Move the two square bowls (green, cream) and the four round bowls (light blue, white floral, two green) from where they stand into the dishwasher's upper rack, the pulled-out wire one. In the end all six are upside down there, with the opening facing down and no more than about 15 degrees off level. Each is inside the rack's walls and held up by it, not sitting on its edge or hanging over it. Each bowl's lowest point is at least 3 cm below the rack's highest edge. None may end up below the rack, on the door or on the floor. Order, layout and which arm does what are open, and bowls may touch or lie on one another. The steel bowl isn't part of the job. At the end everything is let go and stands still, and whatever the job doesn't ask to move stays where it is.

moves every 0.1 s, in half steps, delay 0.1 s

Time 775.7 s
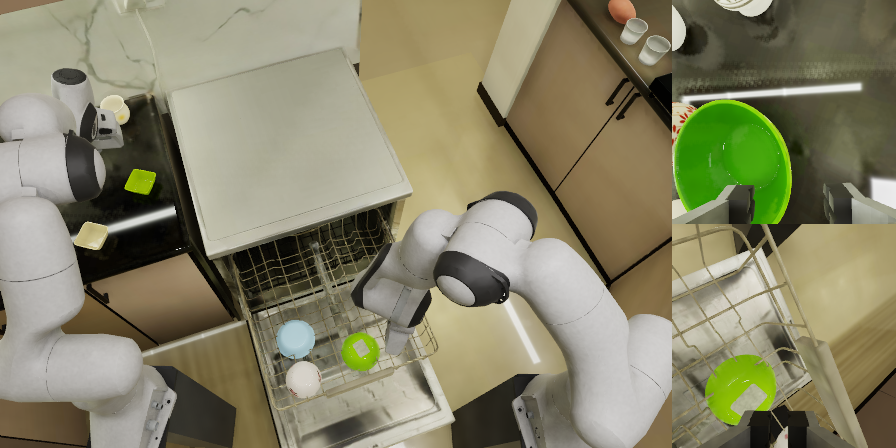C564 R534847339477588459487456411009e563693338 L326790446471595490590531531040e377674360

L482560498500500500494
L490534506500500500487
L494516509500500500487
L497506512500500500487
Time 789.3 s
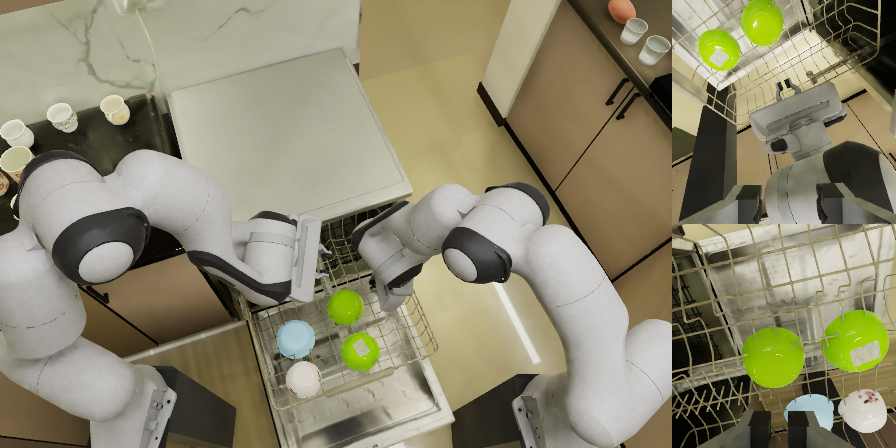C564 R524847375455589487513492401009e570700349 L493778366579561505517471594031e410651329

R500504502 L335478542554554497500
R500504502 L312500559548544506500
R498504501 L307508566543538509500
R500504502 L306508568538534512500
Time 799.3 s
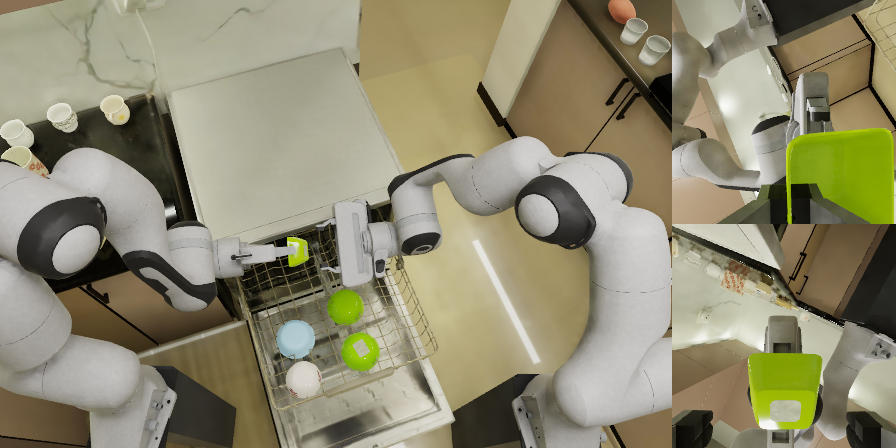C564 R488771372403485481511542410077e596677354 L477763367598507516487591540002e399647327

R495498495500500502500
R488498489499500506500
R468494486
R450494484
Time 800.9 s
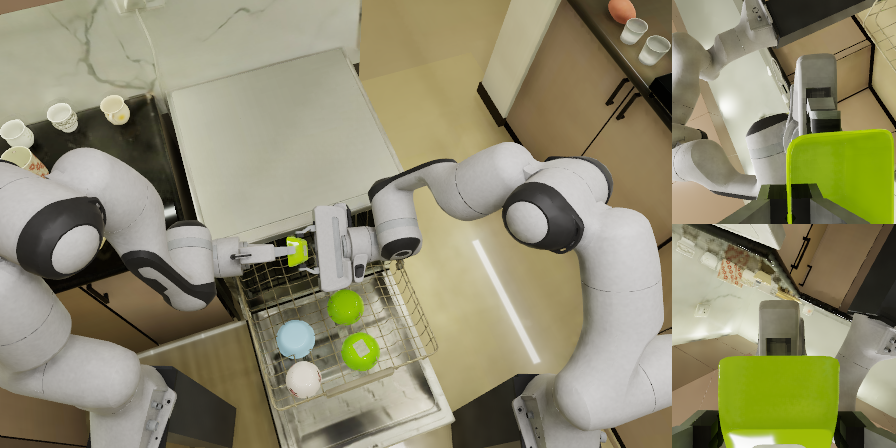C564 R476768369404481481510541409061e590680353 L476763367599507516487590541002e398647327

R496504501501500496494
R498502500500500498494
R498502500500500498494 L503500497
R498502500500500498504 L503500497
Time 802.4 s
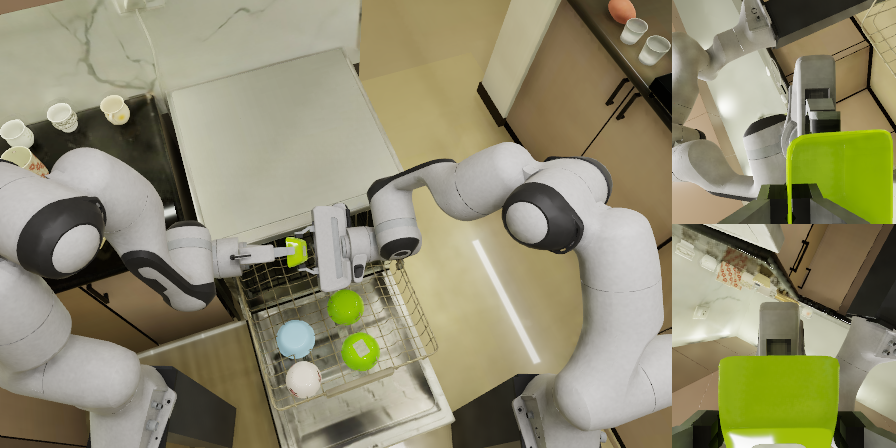C564 R476769369403482481510542410061e590680353 L476763367598508516486591540002e399647327

L504498499
L504498499
L504498499500500498533
L504498499500500498533
L502500500500500498523
R503496497 L492504508
R507496496 L485506513
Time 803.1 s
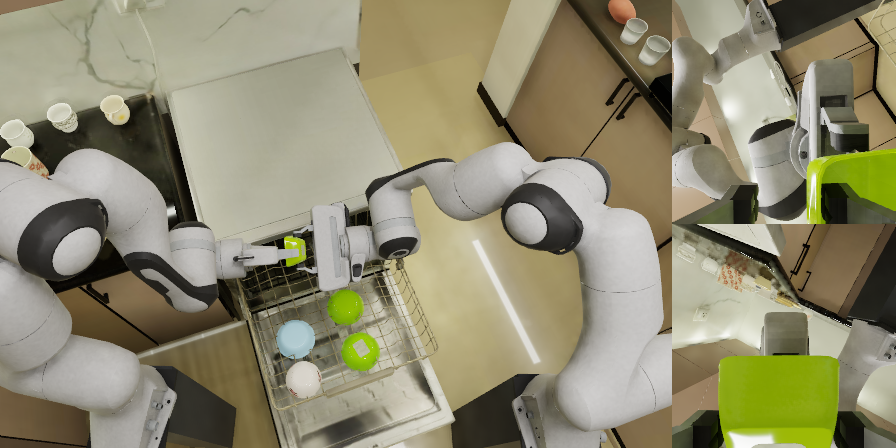C564 R475769369403484482510542410061e590680353 L479762365599506513489590541035e399647327

R507496498 L485508513
R507496498 L485506511
R507496496 L488506507
R507496496 L493504502
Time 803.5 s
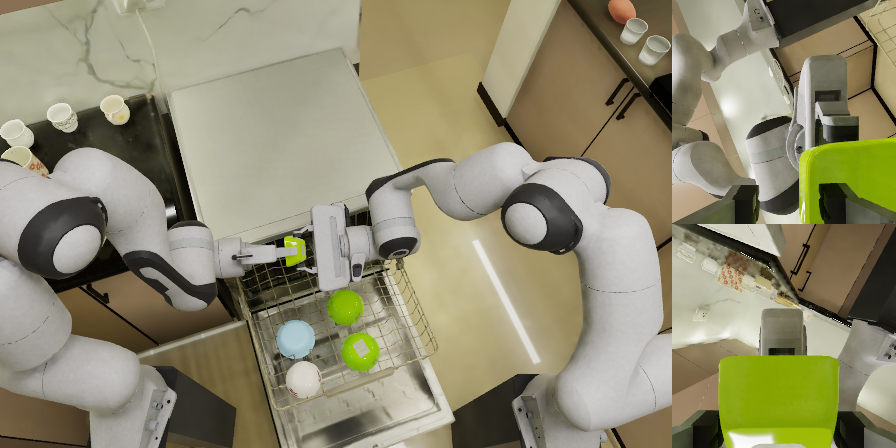C564 R475769369403483482510542410061e590680353 L477763367599506515488591540034e399647328

R505498495 L488502497
R505498495 L483498494
R517498498 L453496488
R528498503 L424492483
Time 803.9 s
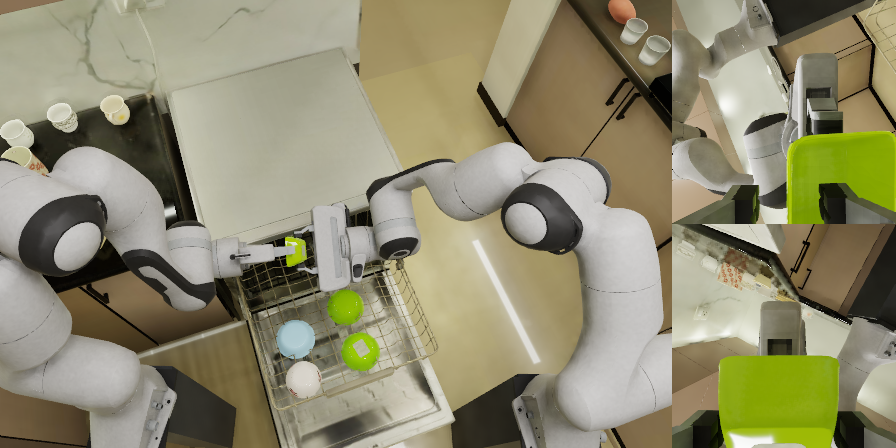C564 R476769369403482481510542410061e590680353 L475763367598507516487591539034e397647328

R531512499 L402492490506506510500
R529524493 L389492497510510517500
R523564475503496486500 L373492514517522531500
R516600459506494477500 L357498527522532545500
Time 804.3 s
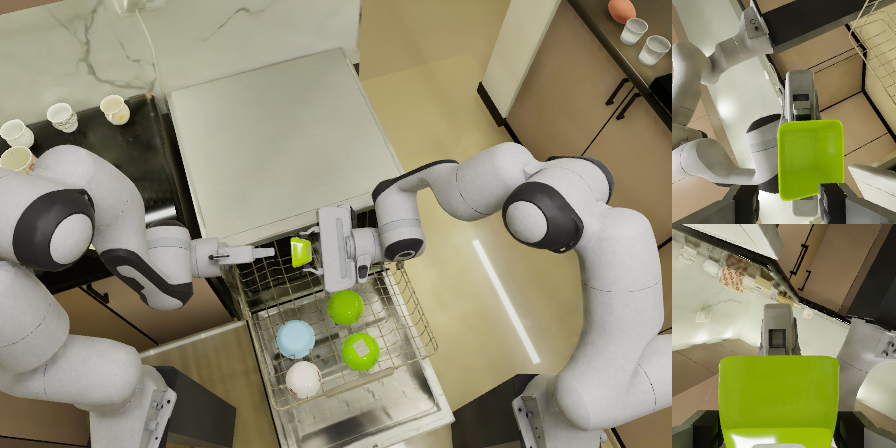C564 R480772369403483482510540409061e590681353 L460765367599512512484589543034e393646326

R512646443508490452500 L335506542527542556500
R509678432509486430500 L324508555530546561500
R506692427511484412500 L319510565534552564500
R503692429511484404500 L319512566536556562500
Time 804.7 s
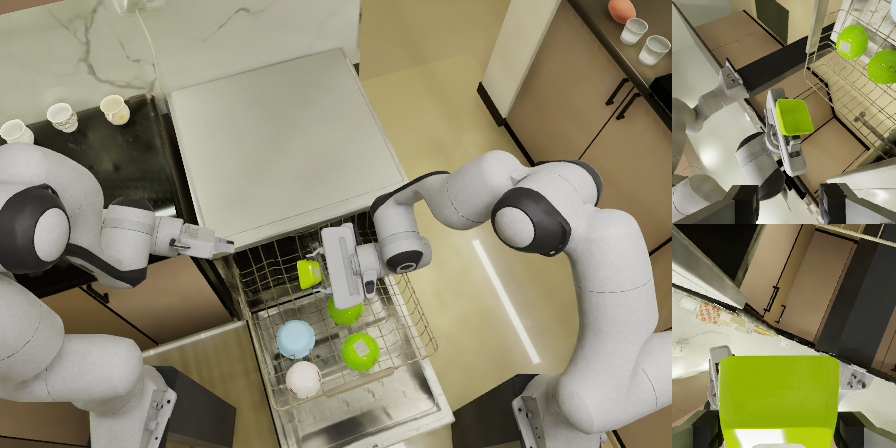C564 R484796359403513478525536410061e584684351 L433768373592538492474576560034e386643321

R499690436511488398500 L320516569536560562500
R498688442511490396500 L322518571537562561500
R497692446511494396500 L321520573535566558500
R498694450513496398500 L323522576536568556500
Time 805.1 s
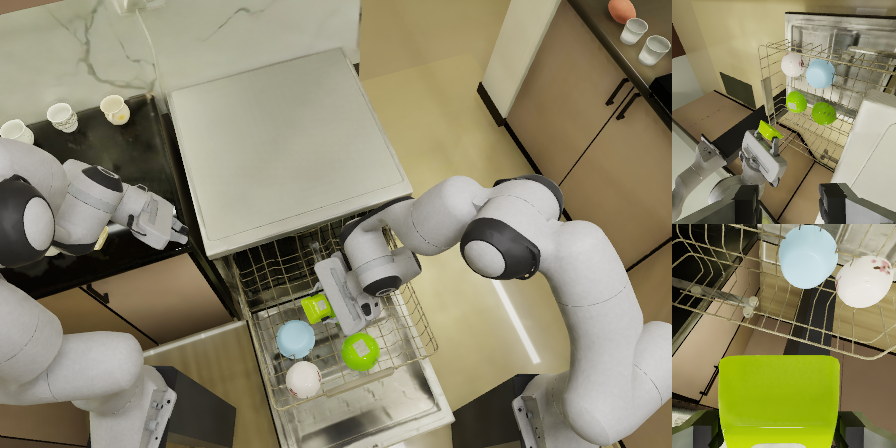C564 R487823347426562473548519414061e569690342 L404771381571566475477556580034e382643321

R492648473512500427500 L378520561525550539500
R491650477515502440500 L377522562524550537500
R497658479515504446500 L364526565525558541500
R501668480515504456500 L335528575525568549500
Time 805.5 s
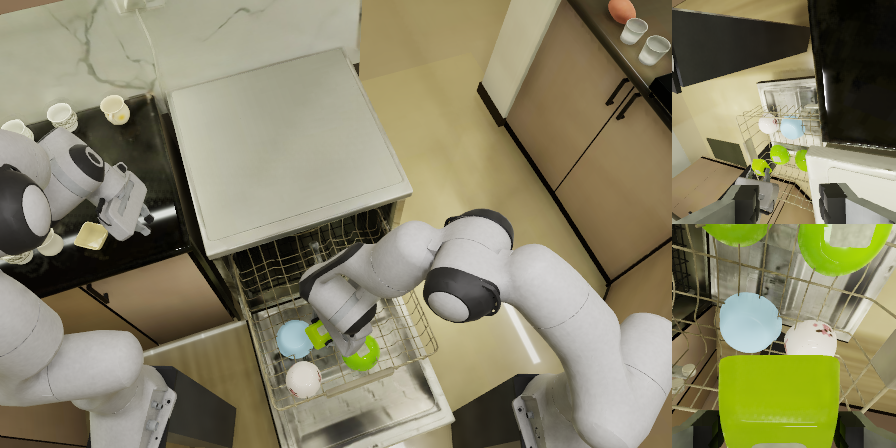C564 R489845338455585473555502416061e555704331 L382774387546582466490542590034e379645325

R498674475514504468500 L321524583524570553500
R493648480513504483500 L327528583521568550500
R487620493512504493500 L338534581517564547500
R481578510511506499500 L377542571513550538500
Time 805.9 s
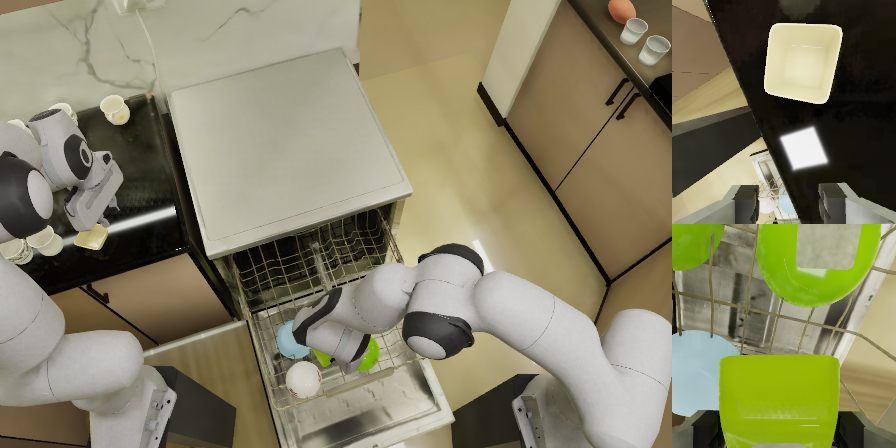C564 R492867331468591475555496417061e548719323 L354778395510593464512535593034e377648331

R477544519510506502500 L410548562511538530500
R476520523510504502500 L453534550508524518500
R476506521508504502500 L482518541508516510500
R479502518508502502500 L497500536509510506500
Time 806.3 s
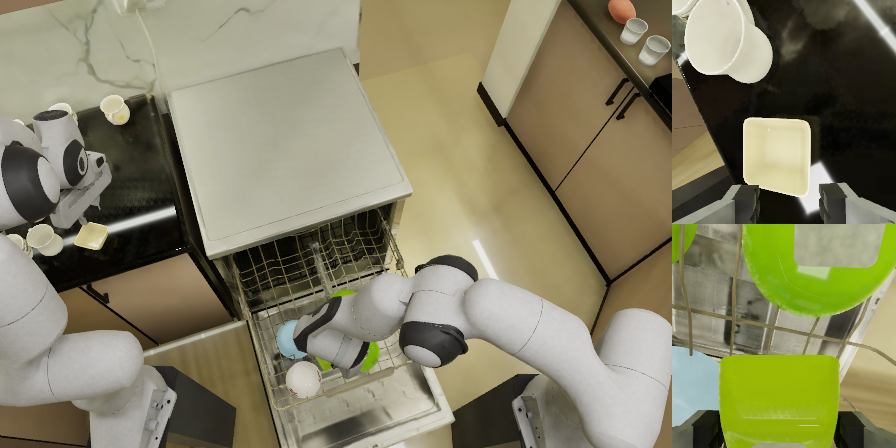C564 R491872331467591476554497416061e548727322 L343786399495593464521536591034e375652338

R484502515508502502500 L504490534509508504500
R486504513506502499500 L504486532509506504500
R487504509 L503486530509506504500
R491504504 L504488524507504504500
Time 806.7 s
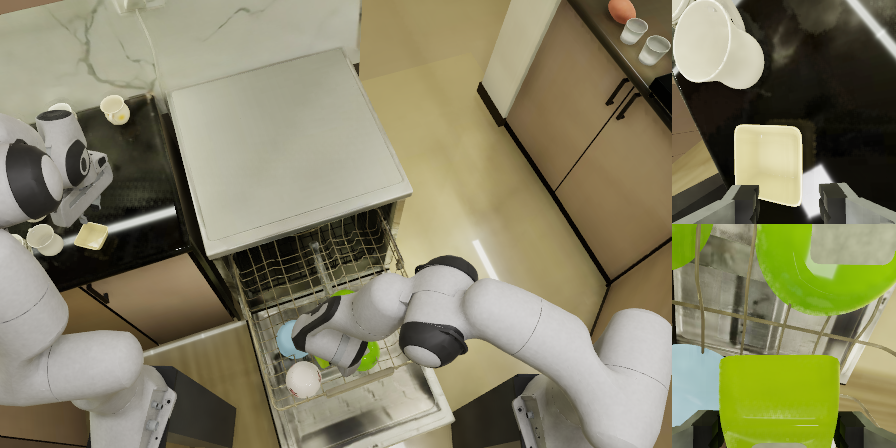C564 R490872333467592478554499416061e548727322 L343785401493594466522535591034e375653339

R494504499 L505492514506502501500
R497502497 L503494505
L500496498
L499496496
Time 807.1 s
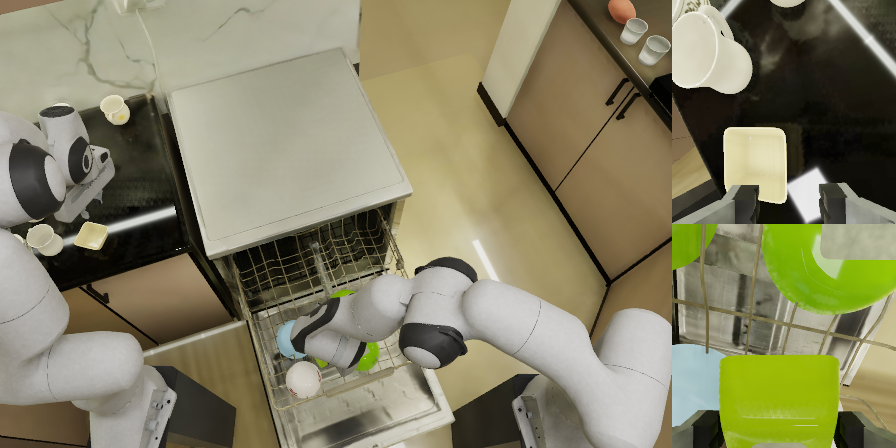C564 R489872333467592479553500415061e548728321 L343785403492594468523533592034e376653339

L501496496
L501496496
L503498497
L503498495
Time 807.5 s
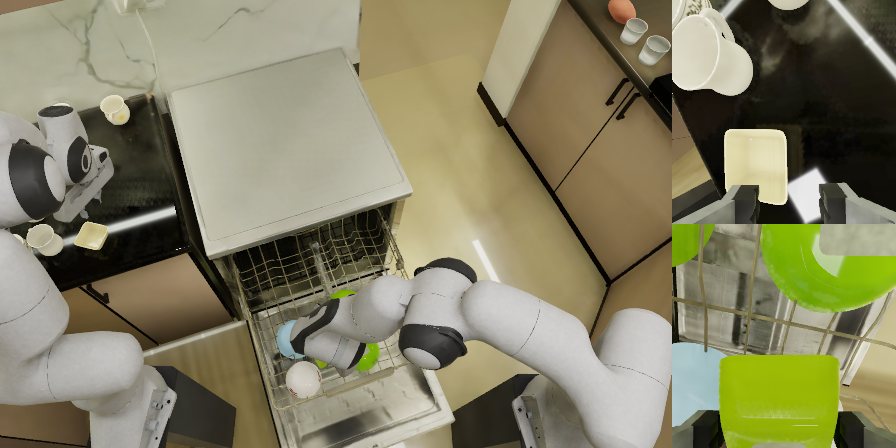C564 R489872333467592479553500415061e548728321 L343784403492595469523533592034e376653339

L503500495
L503500497
hold
hold
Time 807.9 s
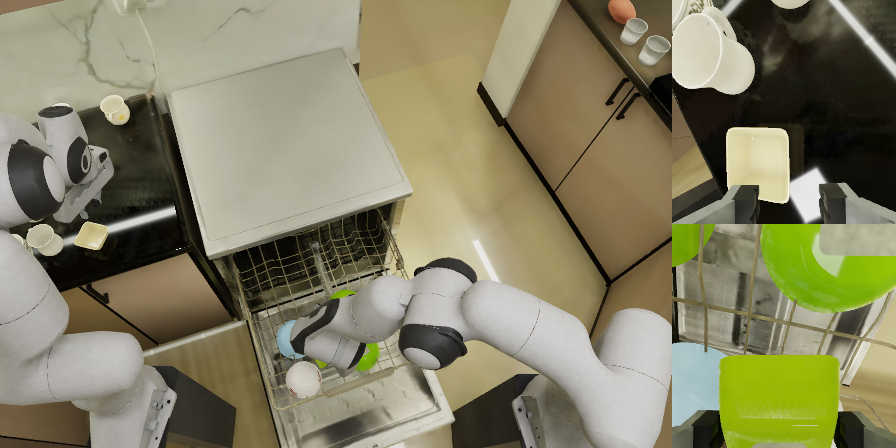C564 R489872333467592479553500415061e548728321 L343784403492595468523533592034e376652339

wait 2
R502506500 L502508499
R502512500 L503516495
R502534500 L501538488
R502554499 L498560483
R500572498 L495578478
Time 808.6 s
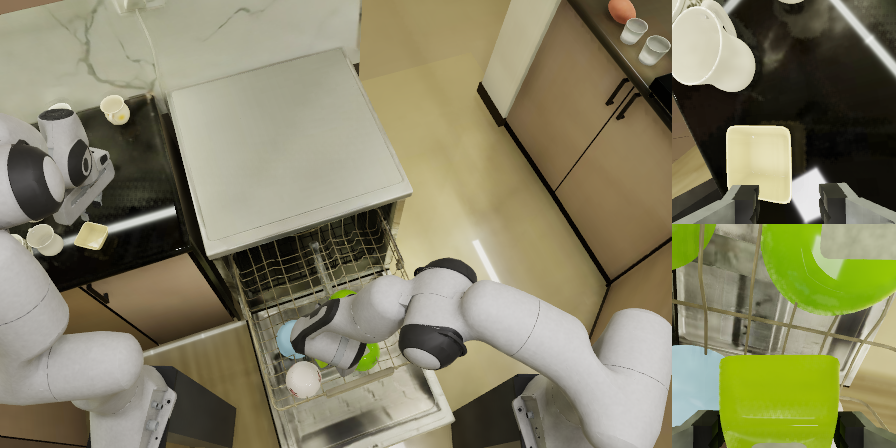C564 R489874333468592479553500415061e548731321 L344786401492595469523532592034e376653340

R499582498 L489592477
R494572499500500502517 L488584483498500501494
R490556498499500504517 L488570489498500501494
R488536499499500504513 L490546498498500501487
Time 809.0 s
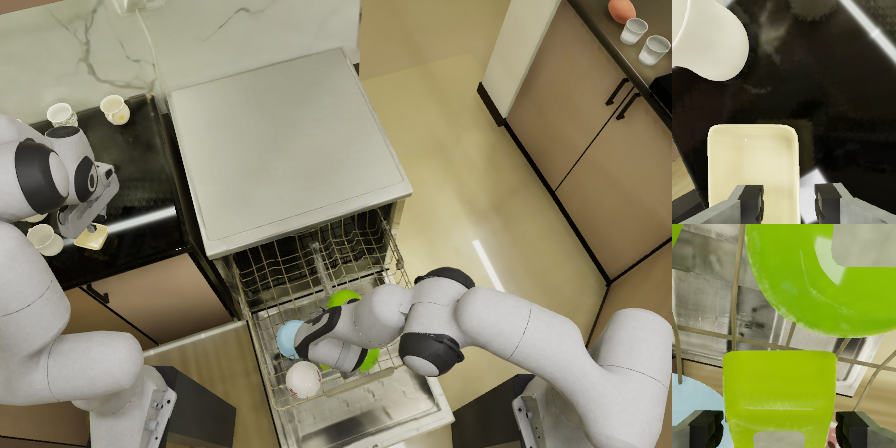C564 R491883333468593480553499415078e549738320 L343797397492595468523533592024e375656343

R486520499 L491528504500500500487
R488512499 L490516508500500500488
R490508500 L492510508500498500495
R492494498 L492510508500498500495
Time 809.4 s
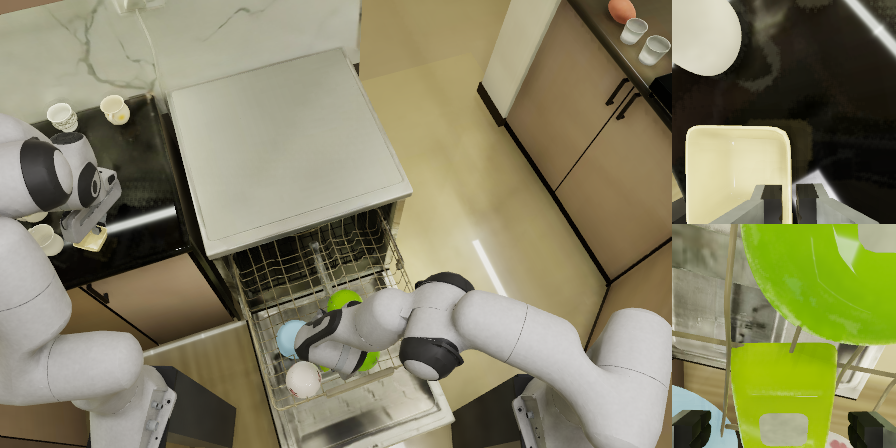C564 R490885334467592480553500415078e549741319 L343799397492595468524533592002e374658345

R497482497 L492510508
R499444498 L492510508
R499406498 L494510507
R504368501497502503500 L497498505
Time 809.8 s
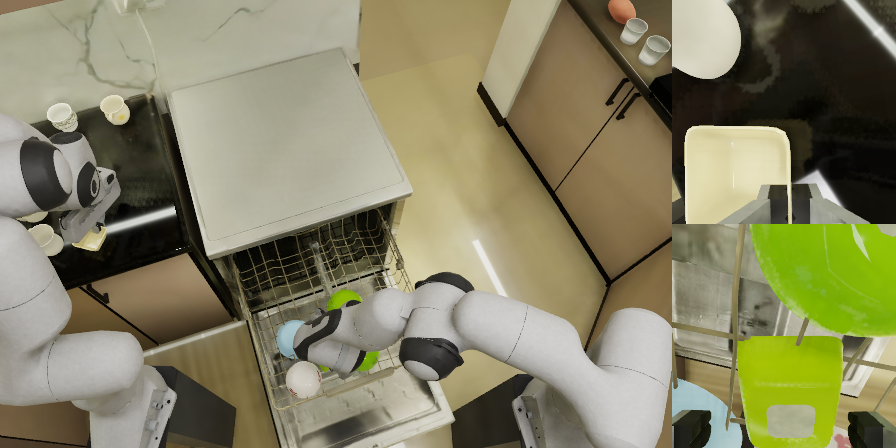C564 R488882334467592480553501415078e549738320 L342799397492595469523532592002e374658346

R512344503496506507500 L500486502
R522336512492510517500 L502448500
R532340520486514523500 L507408498499502498500
R540346530482518531500 L535380490496506484500
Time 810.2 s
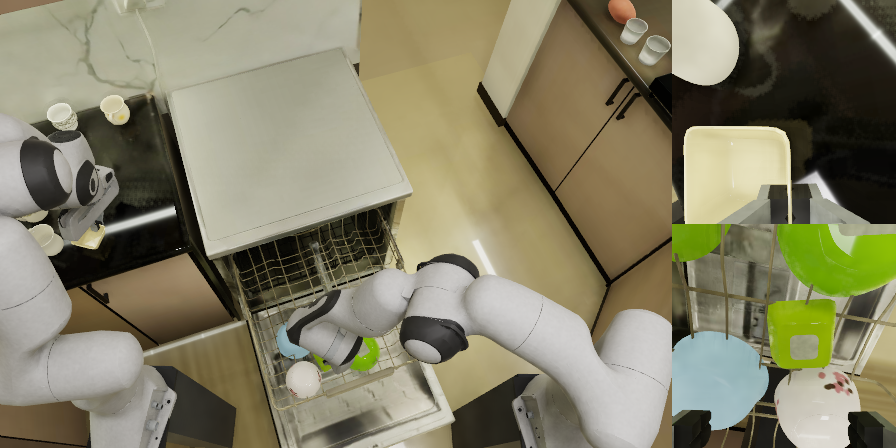C564 R485864336459589481547502412078e551723327 L341797398492595469522532592002e375656344

R542350537480522538500 L564364481497512472500
R538352536477522544500 L617384469498520448500
R535352533476522546500 L658412454498528432500
R534350531476522546500e595374567 L688438441502532418500
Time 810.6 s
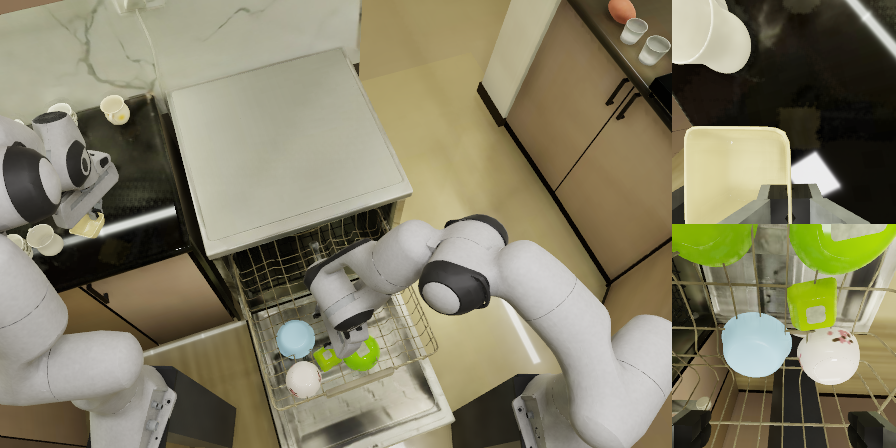C564 R488846346439577479533500406078e561708341 L353782399508594468534527590002e376650335

R533348527476522546500 L697454435505532413500
R533348525476520546500 L700458434511528412500
R533348525474520545500 L699456436515524413500
R532348529472520545500 L697454437521520415500
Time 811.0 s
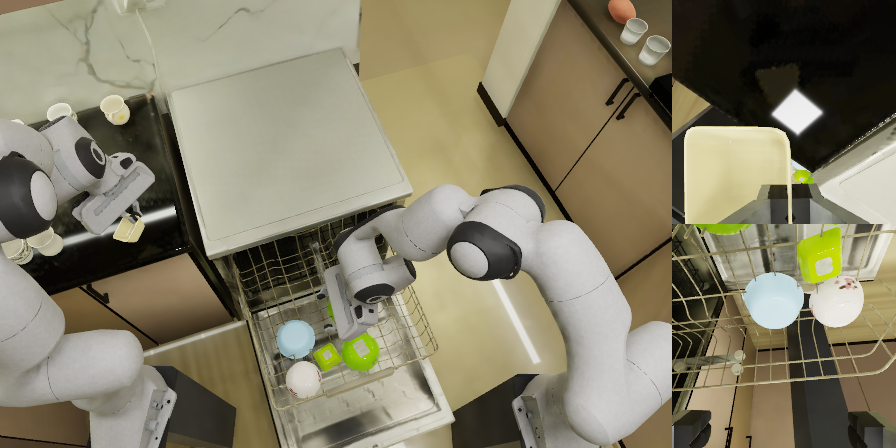C564 R489828353421557478522494403078e574696350 L383778393545584469553504585002e379647330

R534350531471522544500 L696452439526516418500
R534352531471520544500 L694452439532512421500
R534354529468518546500 L692452438537506425500
R532356529468514546500 L692452438542502428500
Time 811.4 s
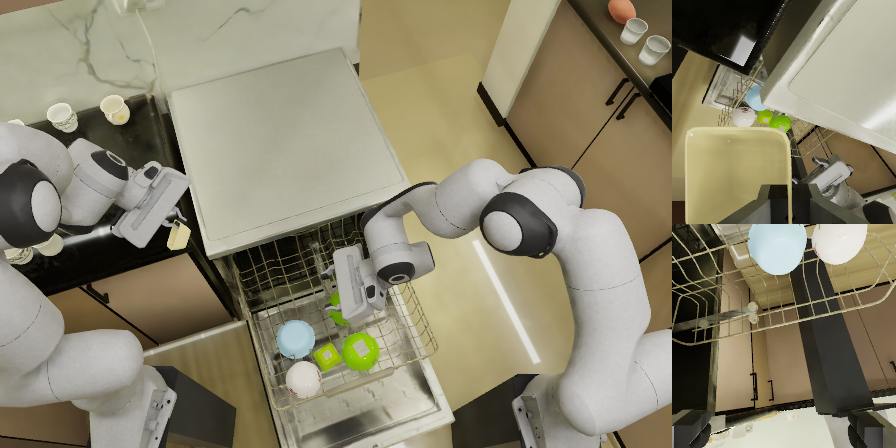C564 R491809361408534481513482402078e586687355 L414774387575562477551469581002e382646328

R530358528468512546500 L693454436545498433500
R522358528469512544500 L693454436550492438500
R514356528469510544500 L692454438556488442500
R500364525471508542500 L688456439559484446500
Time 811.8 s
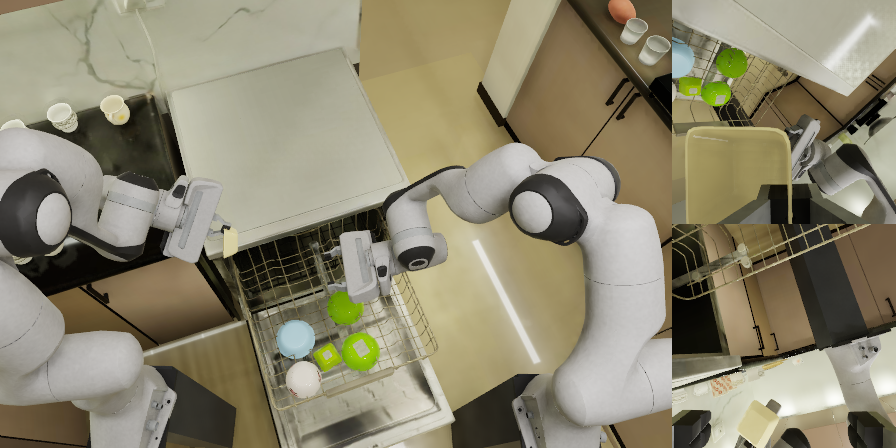C564 R493790368401508485512468406078e597683357 L444769382593537494530437571002e387646328

R488370522472506538500 L683460442562482449500
R485398513478504530500 L655468450558482459500
R483420504484504523500 L630476458551484467500
R487448501492504515500 L581484471536488478500
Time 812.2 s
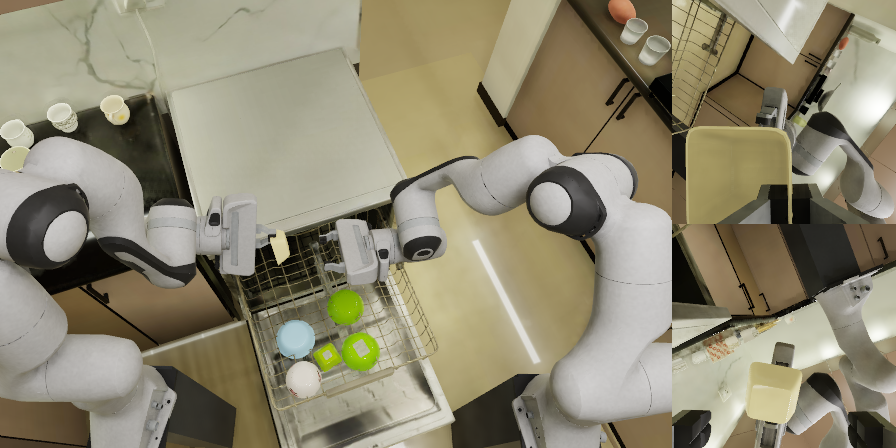C564 R489775372402489486517458411078e602681358 L470764375598515511507415552002e393647329

R494466501498504510500 L548488481524492485500
R500478502499506506500 L521490491515496489500
R503484503499506504500 L510490494510498492500
R503486503501506502500 L506488493506500493500
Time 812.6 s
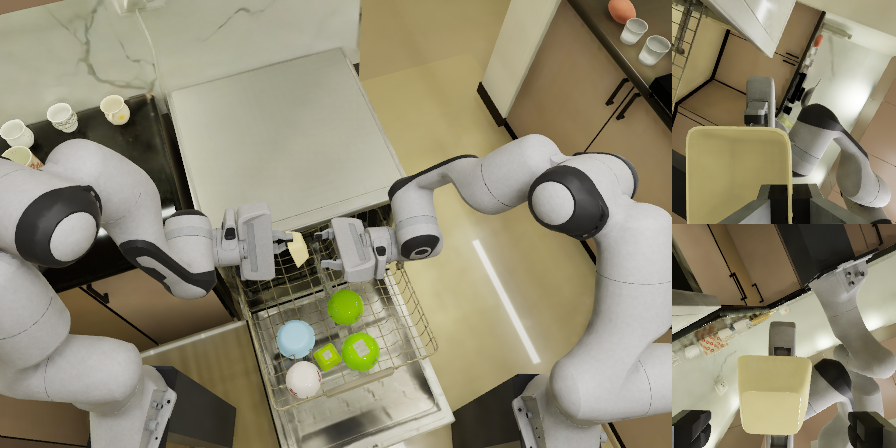C564 R488773372402486486519457412078e602680358 L475764374598510516502411545002e396648331

R503486503501506502500 L506488491506502493500
R503486503501506502500 L506488491506502493500
R504486501501506502500 L506488491506502493500
R506490499 L504492491
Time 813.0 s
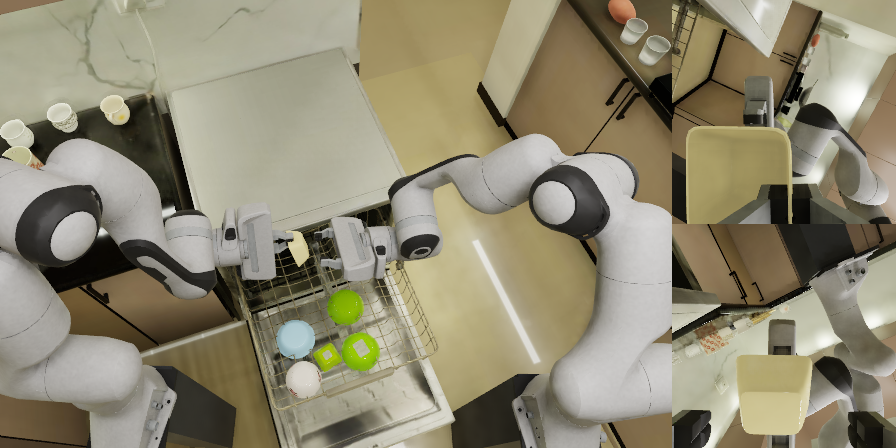C564 R488771372402485487518457412078e602680358 L475763374598508516500410544002e396648331

R507494496 L502496492
R508498494 L500498492
R506500493 L499500494
R503498495 L499500496
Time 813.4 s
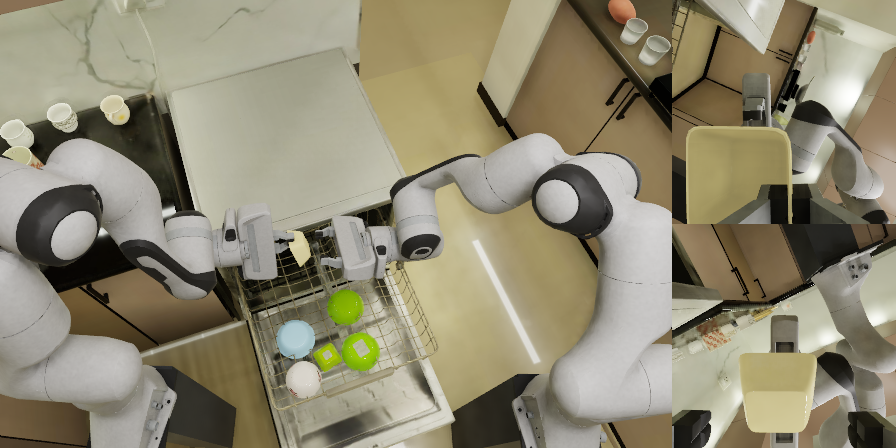C564 R489771372402485489517457411078e603680358 L476763373598507516499409542002e396648331

hold
hold
hold
hold
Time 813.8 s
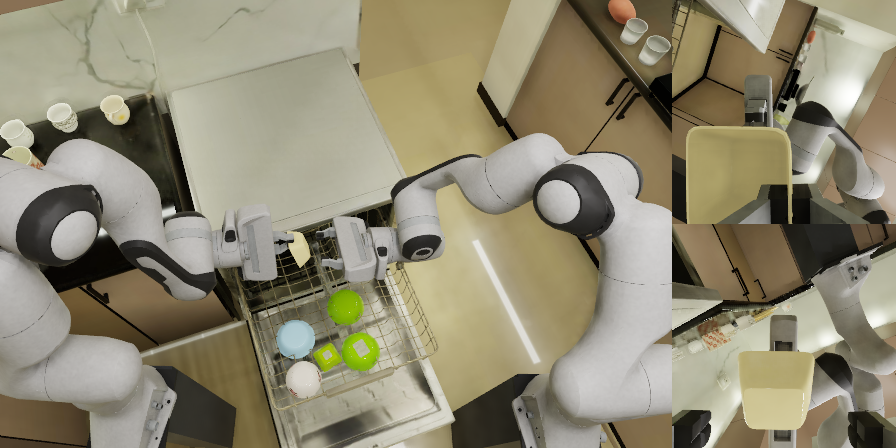C564 R489770372402486489517458411078e603679357 L476763373598507516499409542002e396648331

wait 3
R490502506497502503500
R484502508497506505500
R463498507497506505500
R444498503
R430498499
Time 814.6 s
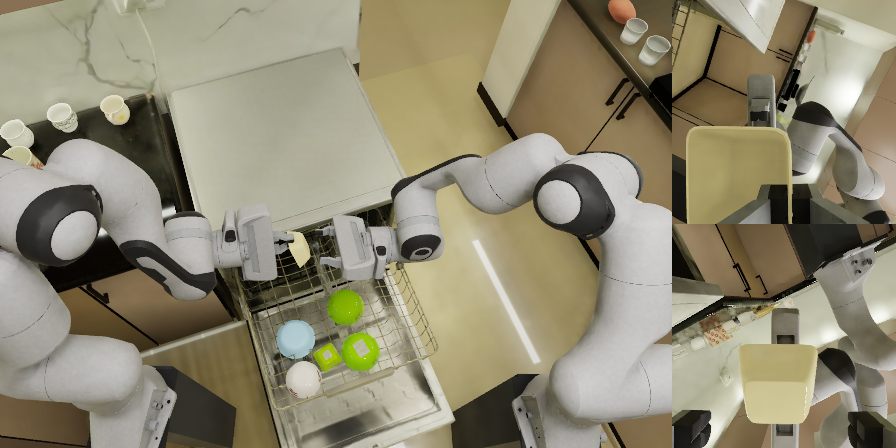C564 R487769372402483491515457411078e602679357 L476763373599507516499409542002e396648331

R424502500
R435510503
R449516506
R467520508
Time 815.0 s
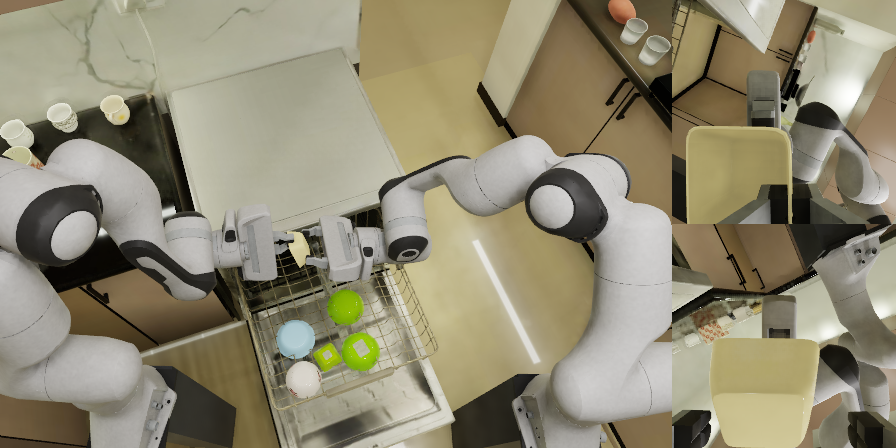C564 R479766371402482491516458411078e599680357 L476763373599507516499409542002e396648331

R477520511
R481520512499500498494
R483520510500500498494
R484518508500500498487
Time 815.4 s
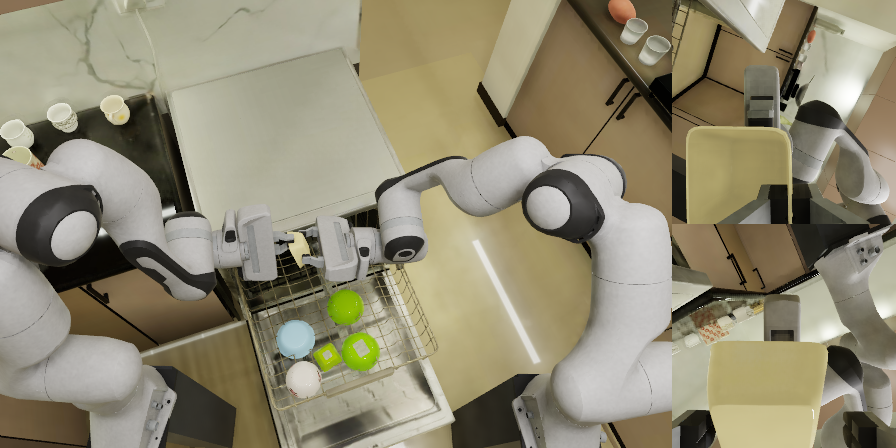C564 R478767372402482491515457411069e598681357 L476763372599507516499410543002e396648331

R484516504500500500487
R487512501500500500487
R492508500500498500487
R494506499500498498494 L504498501
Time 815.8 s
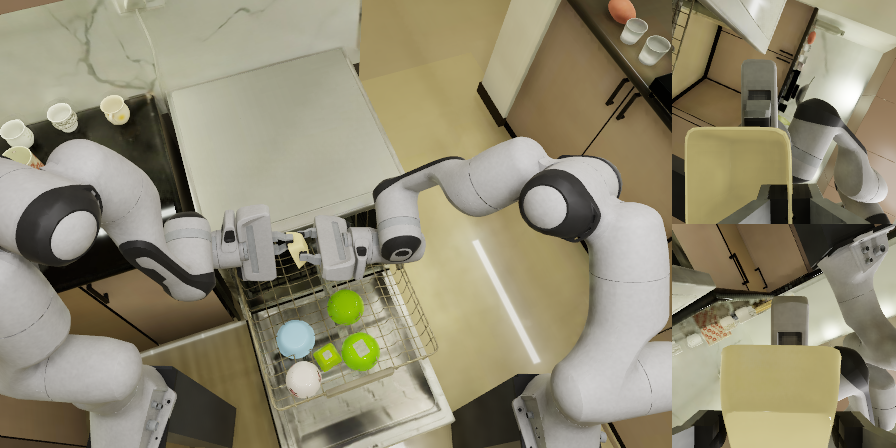C564 R477768372402482492515457411060e598683358 L475763373598507516499410543002e396648331

R496506499500498498494 L506496499
R499504498500498498494 L506496499
R499504498500498498504 L506494499
R499504498 L507494498
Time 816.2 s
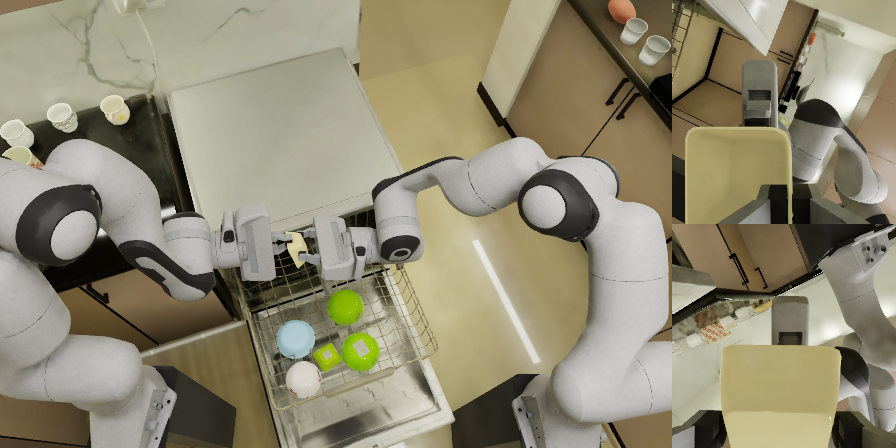C564 R476768372402482492515457411060e597684358 L475763373598507516500410543007e396648331

R499504498 L507494498
R499504498 L507494498
R499504498 L507494498
R499504498 L507494498
R499504498 L507494498
R499504498 L507494498
R499504498 L507494498
R499504498 L507494498
R499504498 L507494498
R499504498 L507494498
R499504498 L507494498
R499504498 L507494498
R499504498 L507496498500502500537
R499504496 L507496498500502500537
L504498499500500500527
R504496499 L494506501498498501506
R506494501 L489510503
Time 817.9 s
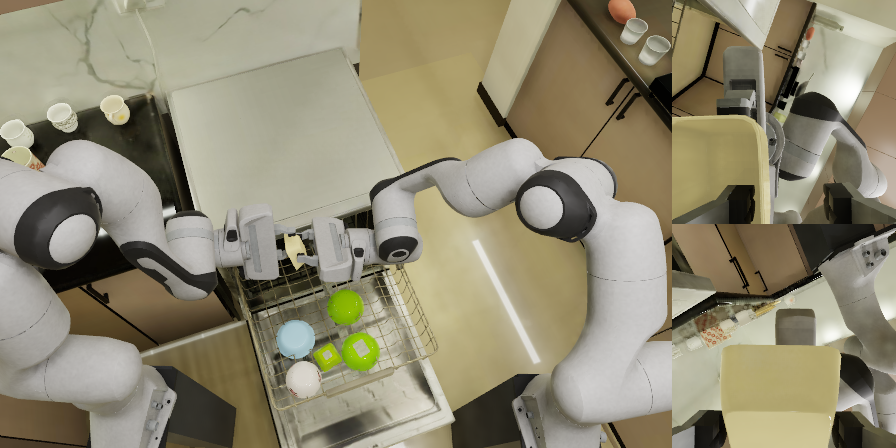C564 R475770372402483491515457411060e597684358 L477762372599506515500409541039e396648330

R506494501 L489510503
R506494501 L489510503
R506494501 L484508500
R506494501 L478506499
R519494505 L446502493
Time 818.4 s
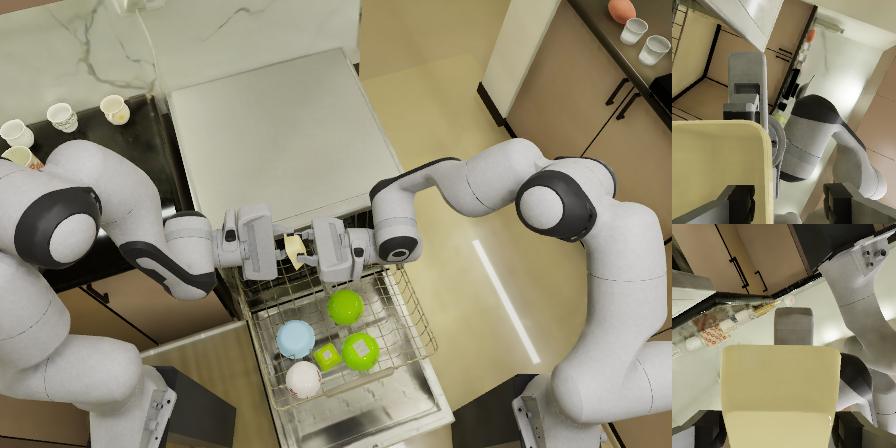C564 R476769372402483491515457411060e597684358 L475763373598508516500410543039e395647330

R532494506 L418496488
R538508503 L401486494
R544520496 L396478503
R556560489505500489500 L399466533500504498539
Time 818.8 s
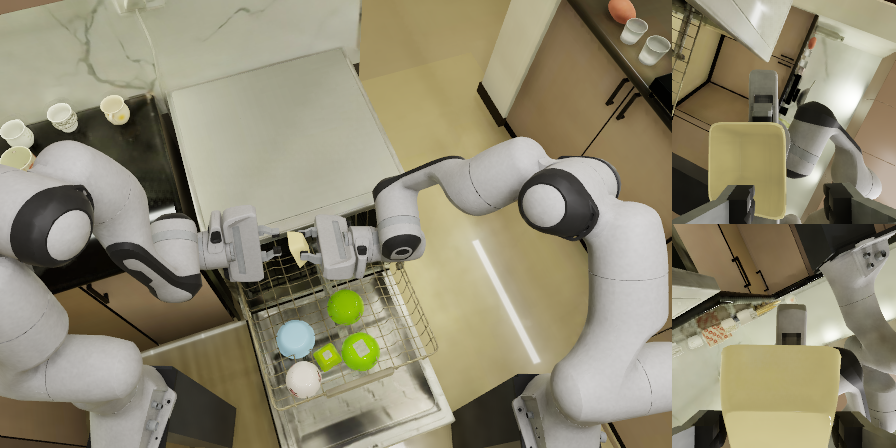C564 R479771374402483491515458411060e598684359 L464763373598508518500410543039e392646328

R566592483512500478500 L406460557500504498539
R581632479525496457500 L421460563500506498525
R590660477536494439500 L436464560500506498500
R593674475546486423500 L464476538500506498500
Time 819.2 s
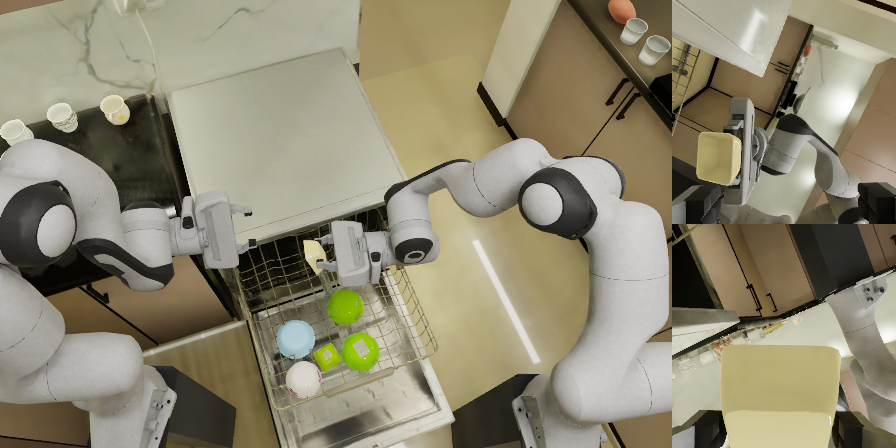C564 R490788373401502490509463407060e598685359 L450758382598508519499410543079e388645326

R593674474552480414500 L483486518500506498500
R593668475556472409500 L496494501500508498500
R592662479554468406500 L499496496500508498500
R590660485552462408500 L499496496500508498500
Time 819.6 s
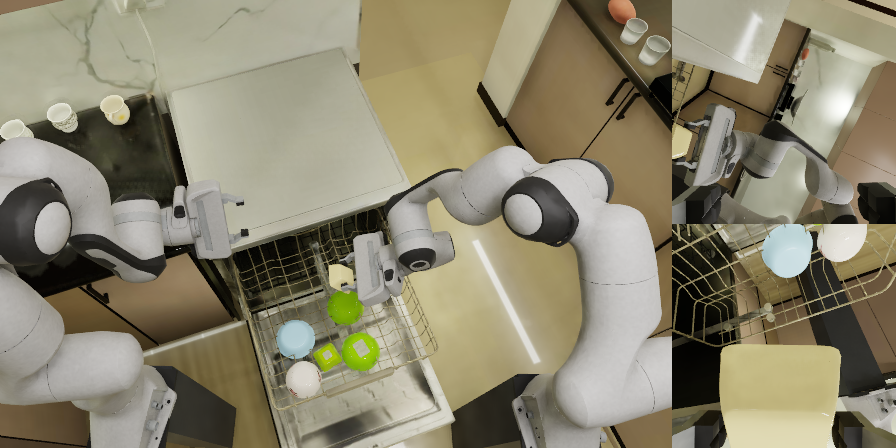C564 R506817369414549485507484402060e590687356 L448757384598508518500410543078e387644325

R587662489550458407500
R587670491541458417500 L497498503
R587680491535462426500 L497500503
R579684491524472446500
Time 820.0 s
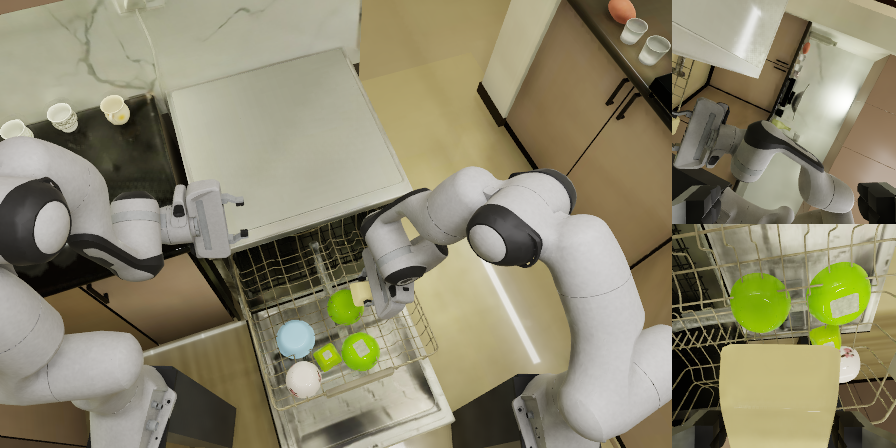C564 R520839365447584485526498403060e576694351 L448756384598508516500410543078e386644325

R570682491515484463500
R551662492510492478500
R536642495507496487500
R516600502508500494500
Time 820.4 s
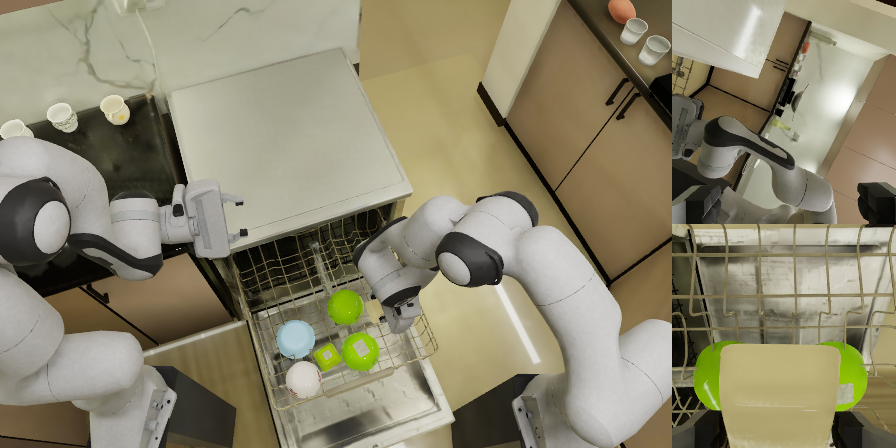C564 R530863361462591484533497406060e568711349 L448756384599507515500410543078e386645325

R502566507507502498500
R493534511509502498500
R491514512507502498500
R491504510507502498500
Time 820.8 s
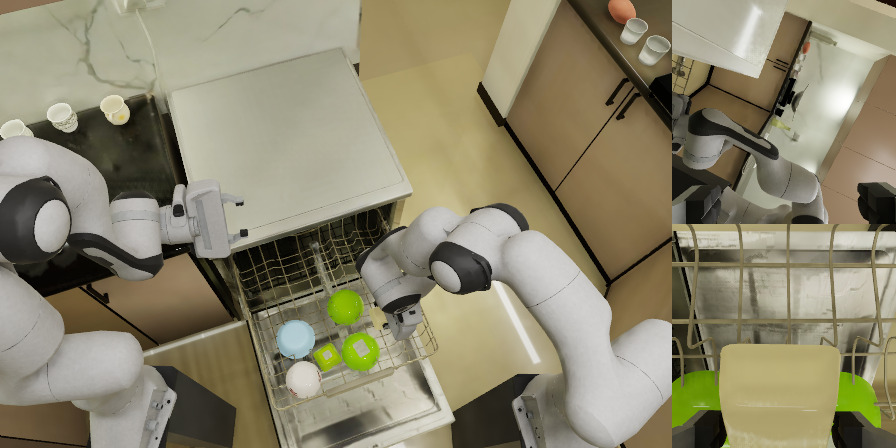C564 R531871361462591484533498406060e568720350 L448757384599507515500410543078e386645326

R496500509507502498500
R498500508505502497500
R501502506505502497500
R501502504
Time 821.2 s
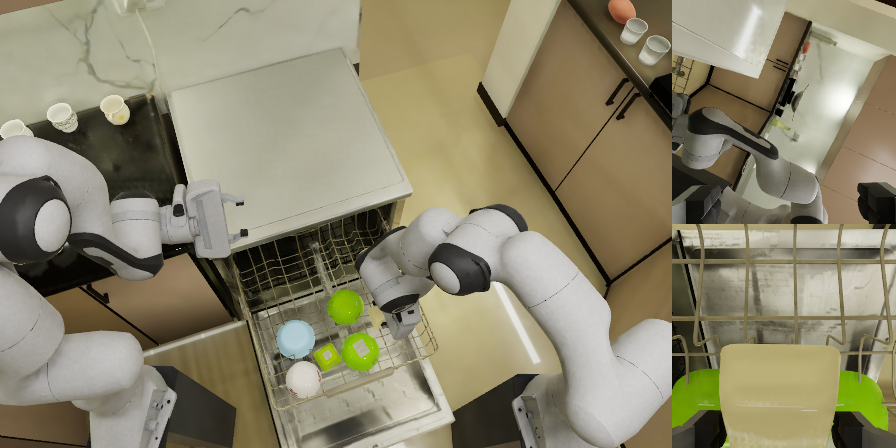C564 R530871362462591486533499406059e567720349 L448757385599507515500410543078e386645326

hold
hold
hold
R500508500
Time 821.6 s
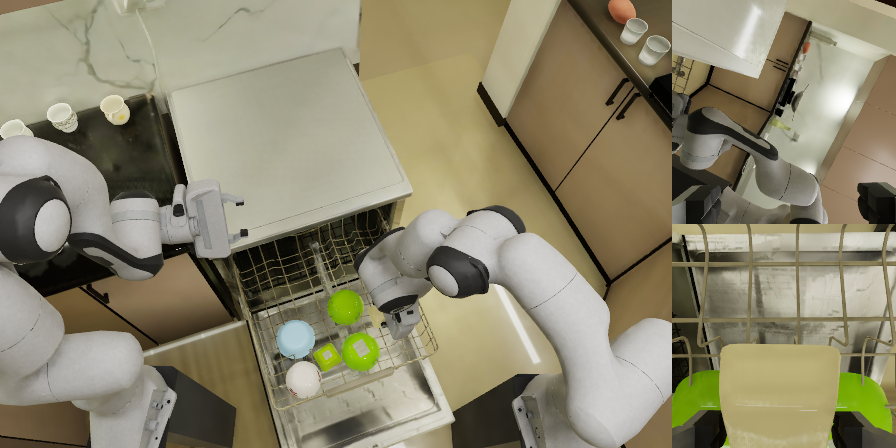C564 R530871362463592487533500405059e566721348 L448757385599507515500410543078e386645326

R500514500
R500534500
R500552500
R500566500
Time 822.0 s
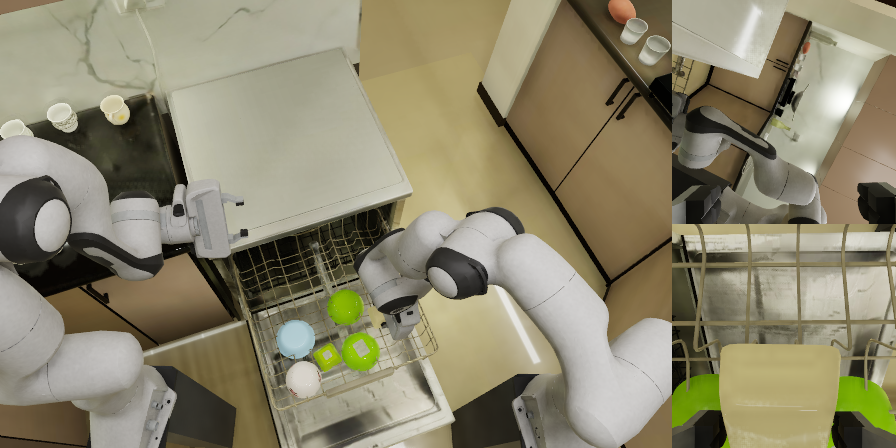C564 R531875362463592487532500405059e566725348 L448757385599507515500410543078e386645326

R498574500
R496562501500500500519
R493550502500498502519
R491530504500498502514
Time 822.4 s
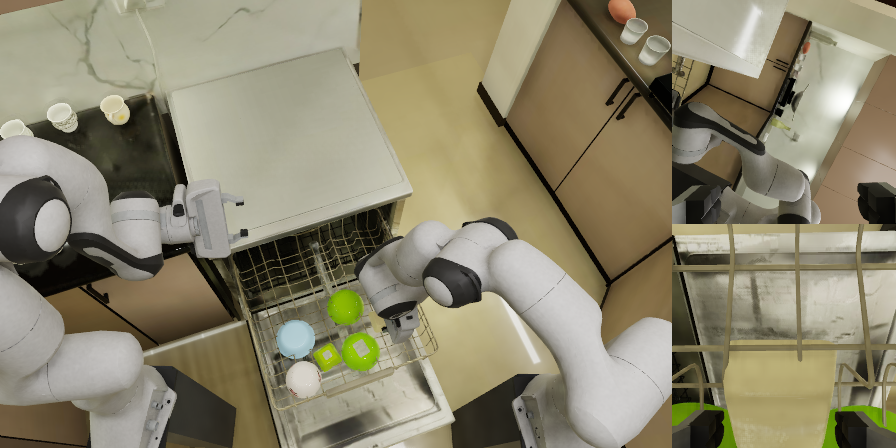C564 R531883361464592488532500405078e566731347 L448757385599507515500410543078e386645326

R491514504
R493504504
R493500502
R496486501
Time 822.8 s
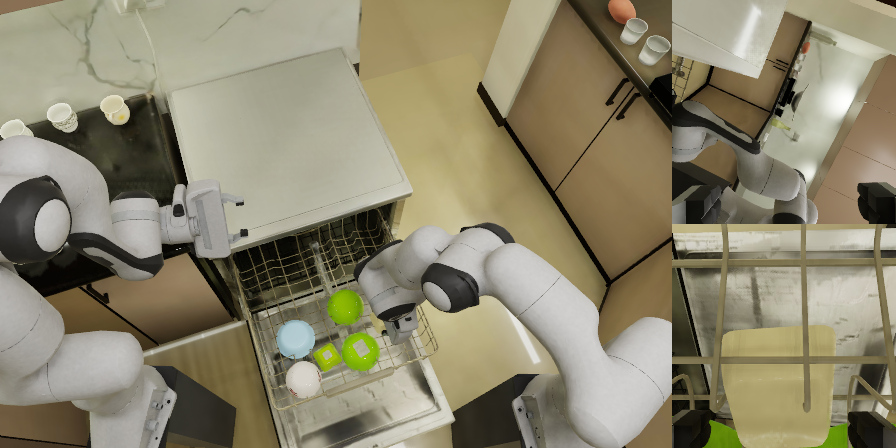C564 R531885362463592489532501405078e566734346 L448757385599507515500410543078e386645326

R496472501
R498434500
R498396500
R501352496
